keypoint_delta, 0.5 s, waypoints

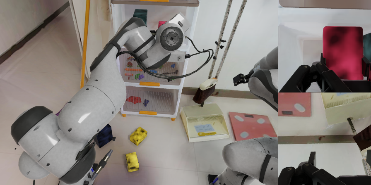R 533 595 728, 4 87 50, -100 0 8, 89. L 121 368 826, 7 37 93, -100 0 8, 60. Camera 1002, 0 66 75, 100 -1 0

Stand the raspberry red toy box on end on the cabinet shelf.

R500500500505500500496500500 L515497552545502497464502501
